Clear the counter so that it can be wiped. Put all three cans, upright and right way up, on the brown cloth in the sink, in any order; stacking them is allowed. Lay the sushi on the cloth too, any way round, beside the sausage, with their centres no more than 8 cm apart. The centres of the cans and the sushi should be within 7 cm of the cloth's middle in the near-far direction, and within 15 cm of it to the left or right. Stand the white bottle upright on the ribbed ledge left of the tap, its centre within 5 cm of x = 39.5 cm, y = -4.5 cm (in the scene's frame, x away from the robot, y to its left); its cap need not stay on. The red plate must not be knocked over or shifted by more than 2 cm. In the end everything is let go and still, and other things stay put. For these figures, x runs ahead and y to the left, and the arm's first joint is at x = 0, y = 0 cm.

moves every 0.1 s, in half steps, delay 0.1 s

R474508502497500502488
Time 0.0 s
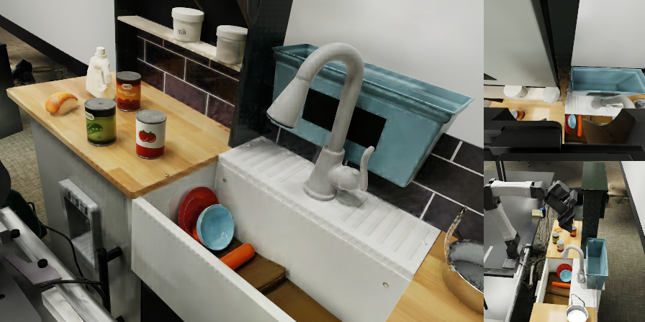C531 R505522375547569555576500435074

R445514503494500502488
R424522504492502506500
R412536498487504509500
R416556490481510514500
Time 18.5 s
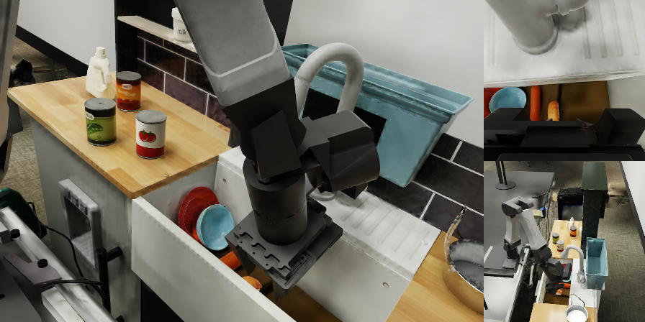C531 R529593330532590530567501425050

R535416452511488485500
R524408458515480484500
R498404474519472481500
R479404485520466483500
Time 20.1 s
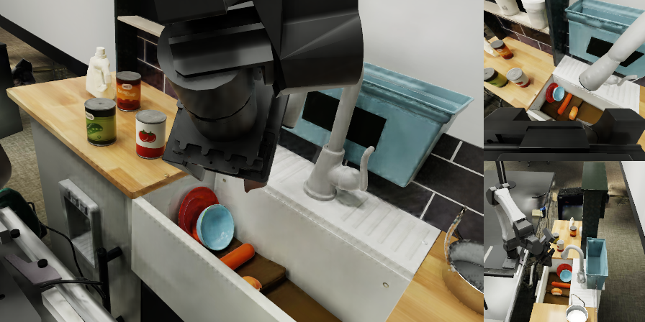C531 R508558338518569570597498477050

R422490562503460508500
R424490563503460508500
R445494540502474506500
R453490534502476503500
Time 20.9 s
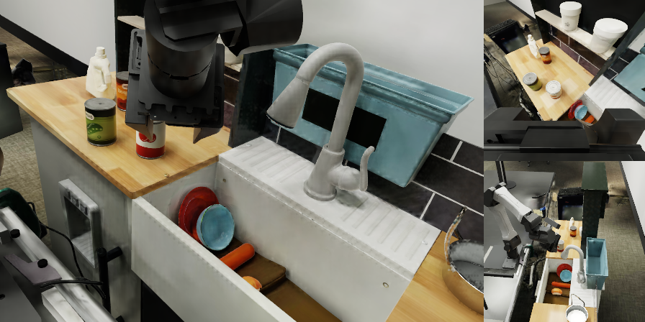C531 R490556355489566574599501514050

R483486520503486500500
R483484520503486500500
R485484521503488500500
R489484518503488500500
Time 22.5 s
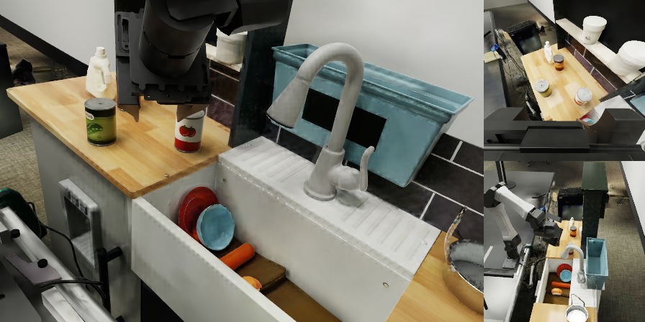C531 R485553361478565573596501528050

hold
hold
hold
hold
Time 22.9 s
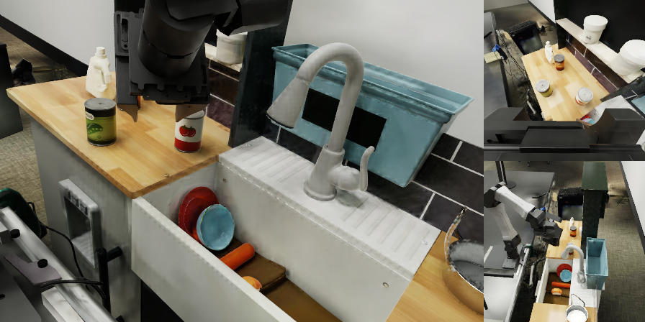C531 R485553361477565573596501529050

R502498499500510500521
R503496498500520500521
R504496499500530500510
R507498500500534497500
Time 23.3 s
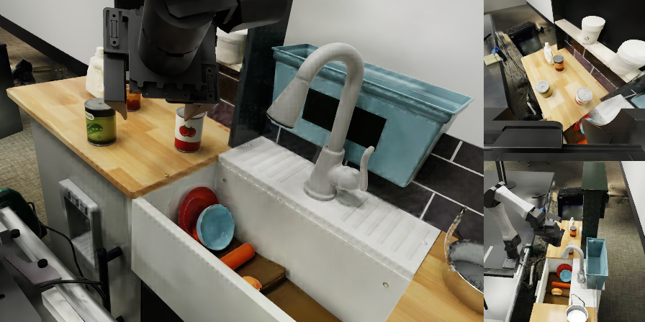C531 R485552361479564574597502525072

R507506500497538500500
R510512500496540501500
R514512502496542501500
R517512503497544500500
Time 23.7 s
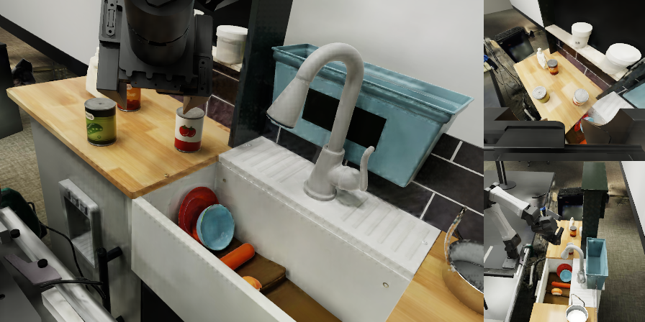C531 R484550363489563577599502513071

R519512506496548498500
R519514509496550498500
R522514513497554500500
R528516514499558498500
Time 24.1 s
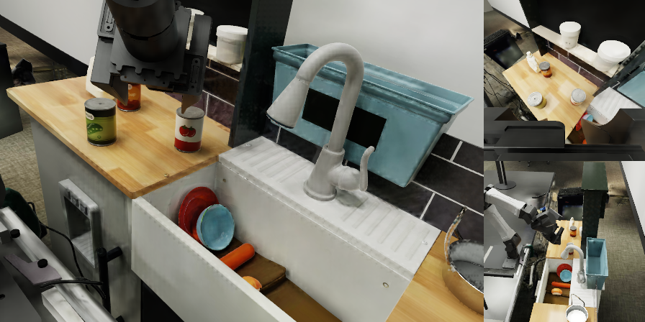C531 R484550365501565576600502497071

R530518518499564498500
R533518521500568497500
R538520524502570496500
R543522525504574495500
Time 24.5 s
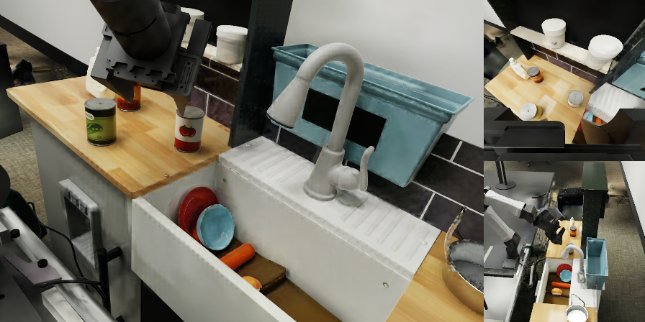C531 R484552369517567573597501476071

R547530527503574498500
R547538527503572498500
R549542523503566498500
R548538522505558496500
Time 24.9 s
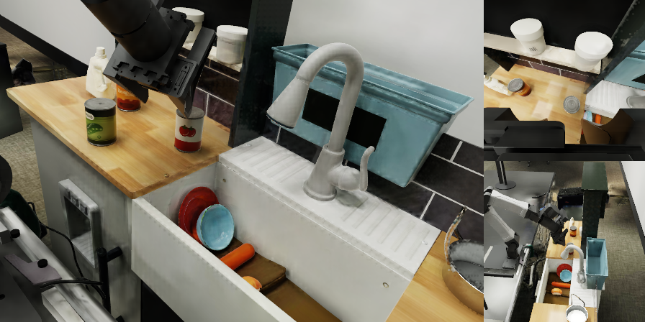C531 R487556376535568565588500453071

R543526511506544495500
R537520510508534494500
R534514512510528493500
R529518513508524494500
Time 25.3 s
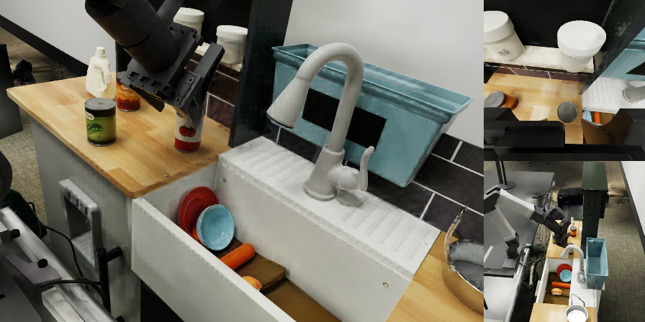C531 R491560379545568558579499439071

R522516506505518496500
R521512505505516496500
R519510506508514497500
R520512507508514497500
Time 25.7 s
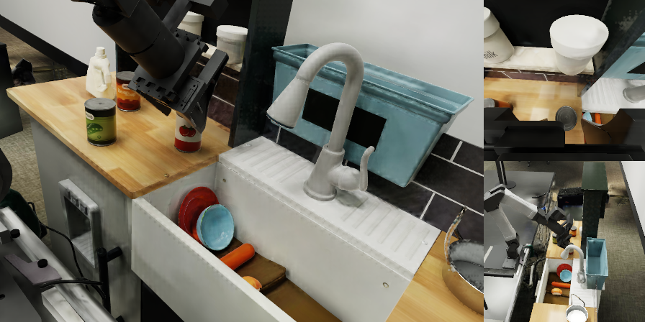C531 R493563381548568556577499436071

R521512509508512497500
R523512508505512496500
R520508503505512496500
R517502500505512496500
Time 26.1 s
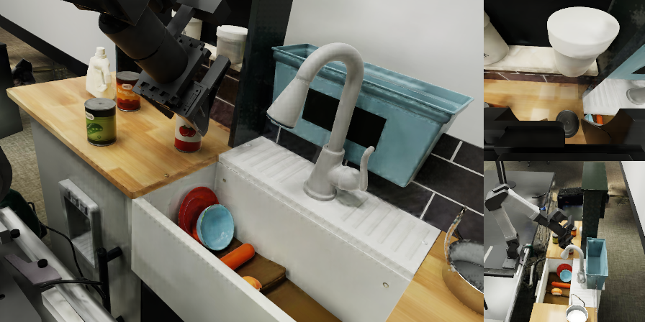C531 R494565382548568555576499435071

R517496500506512495500
R517496500506512495500
R517496500506512495500
R516498498506512495500
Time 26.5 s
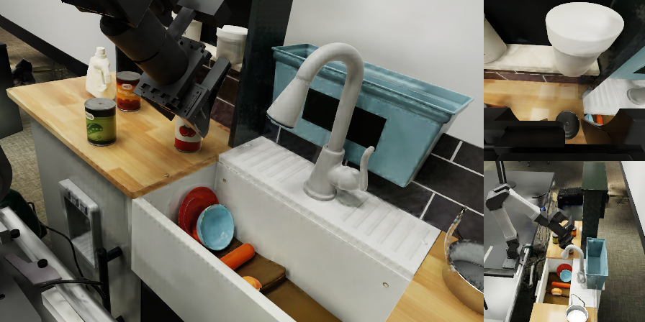C531 R495565382549567556576499435071

R513500498505510496500
R508504494502506499500
R501508492
R496512491
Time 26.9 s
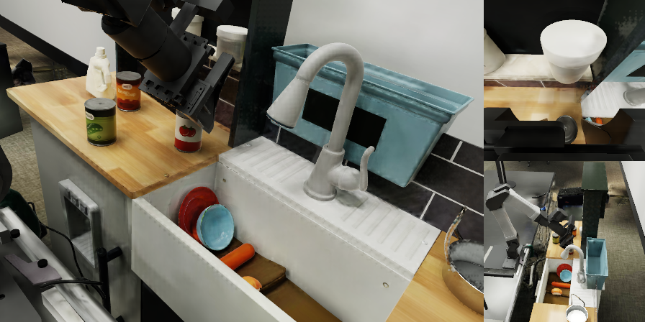C531 R496563383552564556573500432071

R496512491
R495508494
R498502497
hold
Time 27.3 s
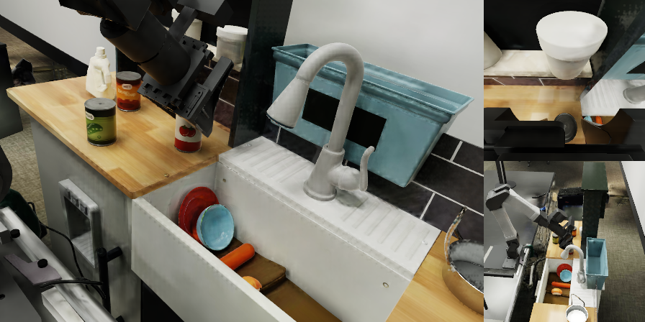C531 R496565383552565555573499432071

hold
R499502498500500500460
R499502498500500500460
R499502498500500500460
R500500500500500500462
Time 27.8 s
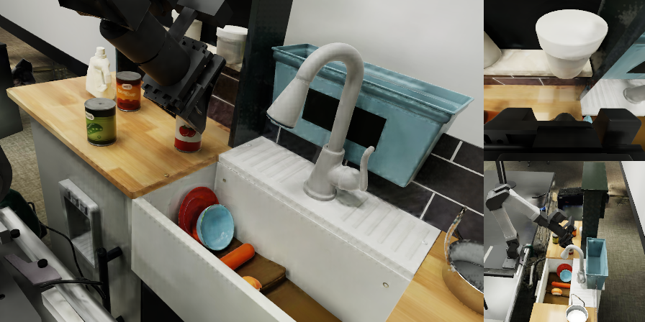C531 R496565382552565555573499432038

R500500500500500500463
R500500500500500500463
R500500500500500500463
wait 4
R501482494
R502464489
R506452468500502500490
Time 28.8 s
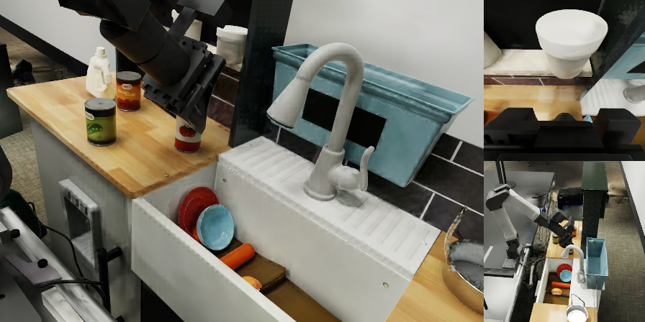C531 R496565382552565555573499432038

R512438452
R517438438503504500490
R515450429
R509468424498496501490
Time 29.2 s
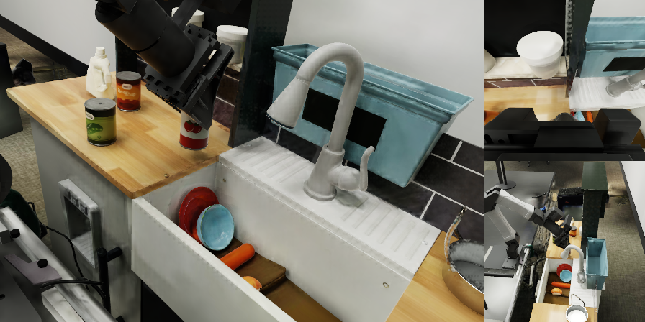C531 R499558373557564552568500427038

R504482418497494502490
R500498416494492505490
R499508414493492508490
R501510420495490506490
